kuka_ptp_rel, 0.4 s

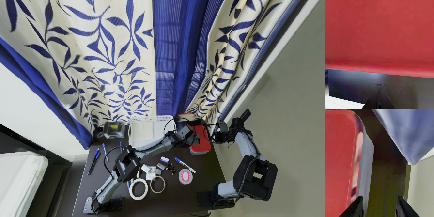R joints -23 89 60 -43 -24 -24, 330 -375 111, 42 27 -87, 14 -96 -23, 34. L joints -58 134 114 -35 -8 40, 330 -184 98, 42 -42 -81, -89 -1 -46, 0. Camera -47 -14 901, 63 -2 -78, -4 -100 0

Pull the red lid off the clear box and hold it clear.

R: PTP_REL {A1 0.93, A2 0.41, A3 -3.10, A4 4.10, A5 0.30, A6 0.93}
R: GRIP(33.9)
L: PTP_REL {A1 -0.40, A2 1.45, A3 0.97, A4 0.52, A5 -0.25, A6 -0.34}
